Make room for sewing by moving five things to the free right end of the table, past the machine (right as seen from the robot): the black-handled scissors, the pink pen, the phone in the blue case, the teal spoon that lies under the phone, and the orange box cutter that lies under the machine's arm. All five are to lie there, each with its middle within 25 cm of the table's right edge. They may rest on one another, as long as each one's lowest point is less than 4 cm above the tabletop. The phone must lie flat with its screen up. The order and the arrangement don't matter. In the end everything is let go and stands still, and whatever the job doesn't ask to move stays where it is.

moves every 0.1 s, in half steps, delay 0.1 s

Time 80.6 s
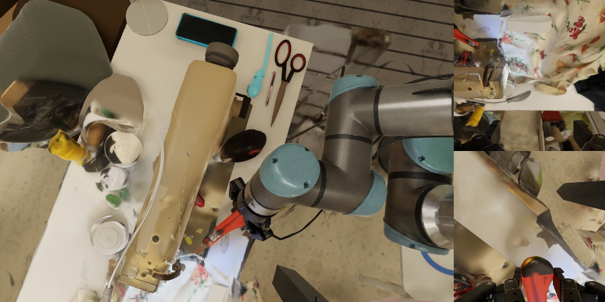C580 R507684245480594474548486413042 L474600183454587516470502405088

hold
hold
hold
R500500506
R499496526502498500490
R500494556506498500490
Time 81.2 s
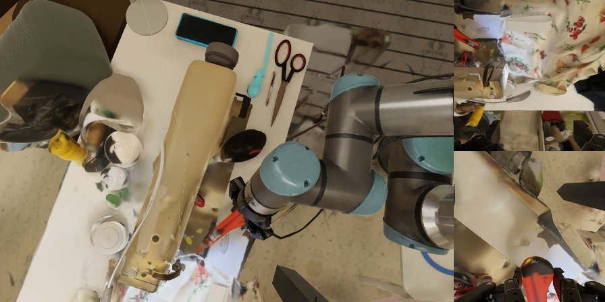C580 R507684245480594474548486413042 L474600183454587516470502405088

R501490590510494498490
R506484626514492498490
R515480658516490496490
R529476681518488493490
R548472697518486491490
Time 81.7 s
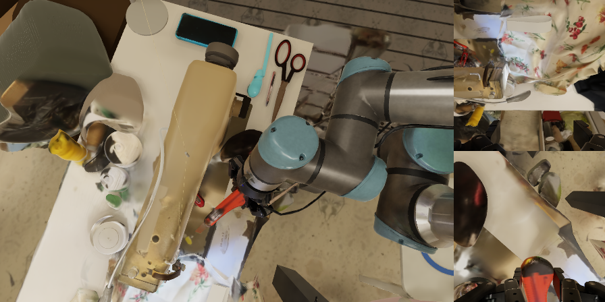C580 R508682262482596479551491415042 L474600183454587516470502405088

R568468702518484489490
R588466697516482488490
R604464687512480486490
R617462671510480486490
R625462650506480486490
